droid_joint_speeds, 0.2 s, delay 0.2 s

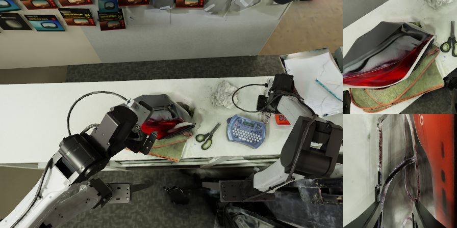R joints -17 106 59 -25 8 -6, 352 -412 20, 25 -22 -94, -23 -96 16, 31. L joints -44 64 75 -65 -6 -7, 207 102 282, 49 -34 -80, -57 -82 -1, 98. Camera 45 4 890, 31 1 -95, -2 -100 -1

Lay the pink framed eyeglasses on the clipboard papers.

[0.07, 0.06, 0.44, -0.38, 0.02, 0.07, 0.78, 0.00, 0.00, 0.00, 0.00, 0.00, 0.00, 0.00]
